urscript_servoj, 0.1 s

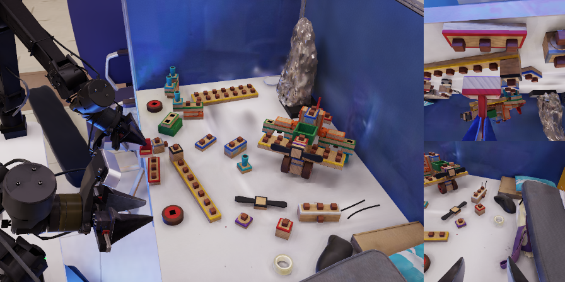R joints -48 27 32 -29 -41 -22, 231 -374 240, 94 -5 -33, -1 -99 11, 38. L joints -56 104 69 -17 -32 150, 313 -35 113, 68 -20 -70, 28 96 0, 5. Camera 161 -819 740, 31 71 -63, 92 -40 0
servoj([-0.8461, 0.4643, 0.5669, -0.5069, -0.7161, -0.3857]) # right
rq_move(144) # right
servoj([-0.9721, 1.8095, 1.2104, -0.2946, -0.5546, 2.6195]) # left
rq_move(240) # left

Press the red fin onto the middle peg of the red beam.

rq_move(146) # right
servoj([-0.9730, 1.8090, 1.2104, -0.2946, -0.5578, 2.6207]) # left
rq_move(255) # left
